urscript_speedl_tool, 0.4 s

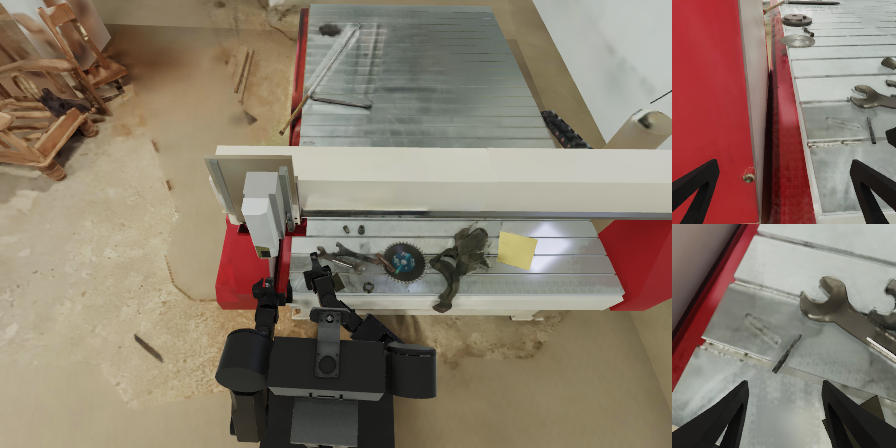R -65 1298 624, -21 73 65, 95 1 31, 54. L -214 1272 572, 5 35 94, 100 0 -6, 99. Camera 1351, 1 83 55, 100 -1 0

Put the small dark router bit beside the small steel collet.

speedl(in_tool([0.002, 0.002, 0.060, 0.00, 0.00, -0.02]), a=5) # right
rq_move(113) # right
speedl(in_tool([0.000, 0.000, 0.000, 0.00, 0.00, 0.00]), a=5) # left
rq_move(2) # left
